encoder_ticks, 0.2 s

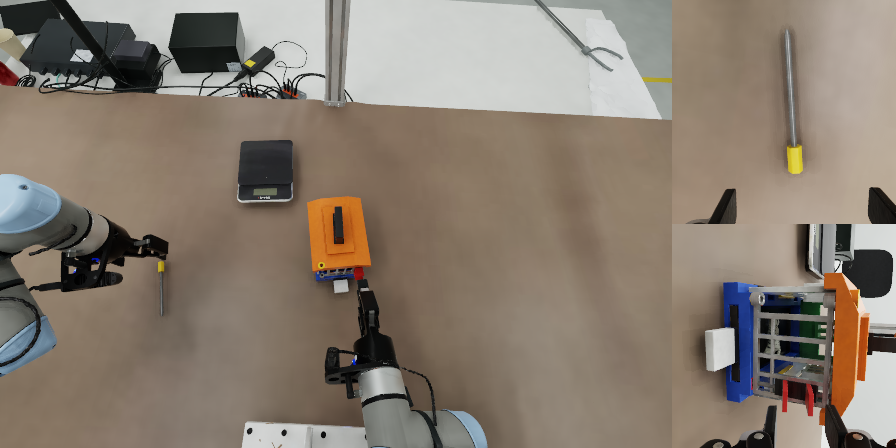R joints 3 -65 91 -50 24 -23, 377 -100 97, 92 12 -37, 36 6 93, 36. L joints -43 -98 -106 -105 -113 110, 428 393 76, 4 1 -100, -20 98 0, 88. Camera 255 -28 725, 40 -1 -92, 4 -100 3
2079,1307,3086,1478,2316,1787,36,1561,929,842,856,757,3294,88

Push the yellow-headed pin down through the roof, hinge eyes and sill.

2078,1305,3087,1478,2316,1788,36,1571,925,868,832,764,3264,48
